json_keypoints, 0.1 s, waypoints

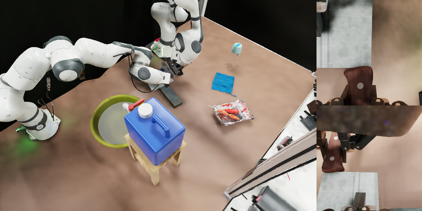R 252 269 57, -12 66 -74, 94 -17 -31, 1. L 216 365 54, -46 1 -89, -87 15 46, 28. Camera 842 -366 1004, -41 39 -82, 68 73 0
{"right": {"points": [267.0, 190.2, 146.3, 242.4, 270.8, 60.3, 261.8, 267.2, 53.9]}, "left": {"points": [272.0, 363.6, 160.2, 195.2, 368.9, 65.0, 237.2, 361.7, 42.9]}}

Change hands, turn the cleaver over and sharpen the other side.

{"right": {"points": [266.8, 189.6, 145.6, 242.4, 270.2, 59.6, 261.1, 266.9, 53.4]}, "left": {"points": [271.5, 363.3, 160.2, 207.2, 366.5, 58.5, 224.7, 363.6, 49.3]}}
